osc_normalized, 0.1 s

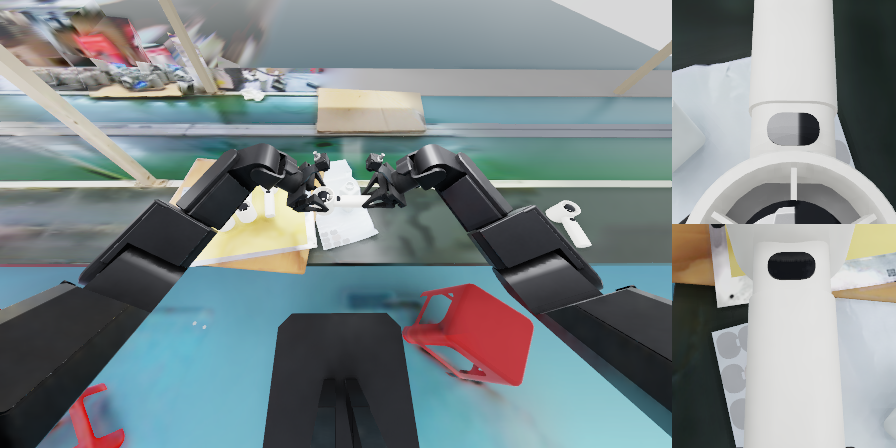R 521 -59 172, 0 70 -71, 100 -1 -1, 32. L 521 52 173, 1 -70 -72, -100 -1 0, 58. Base. Camera 217 25 571, 50 -1 -87, -1 -100 1

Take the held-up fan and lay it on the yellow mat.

[-0.008, 0.003, 0.008, 0.001, -0.005, 0.010, 1.00, 0.000, 0.000, 0.000, 0.000, 0.000, 0.000, 0.66, 0.000, 0.000, 0.000]
